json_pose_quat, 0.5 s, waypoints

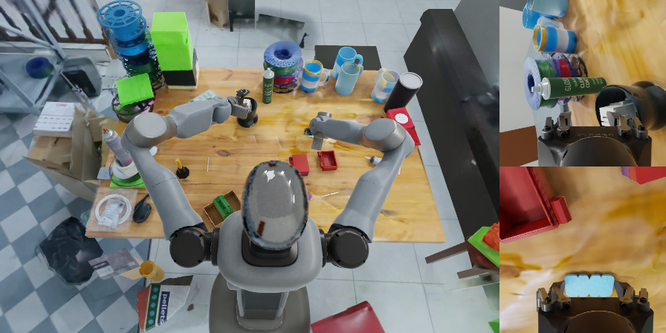R 668 -269 9, 48 -11 -87, 22 97 0, 75. L 754 74 188, 74 -35 -58, -52 24 -82, 57. Camera -190 39 1229, 48 2 -88, 2 -100 -1
{"right": {"position": [0.668, -0.269, 0.009], "rotation": [0.253, 0.108, 0.961, -0.030], "gripper": 0.075}, "left": {"position": [0.754, 0.074, 0.188], "rotation": [0.246, -0.477, 0.749, -0.390], "gripper": 0.057}}

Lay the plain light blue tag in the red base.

{"right": {"position": [0.636, -0.281, 0.058], "rotation": [0.182, 0.262, 0.948, 0.000], "gripper": 0.034}, "left": {"position": [0.754, 0.074, 0.187], "gripper": 0.058}}
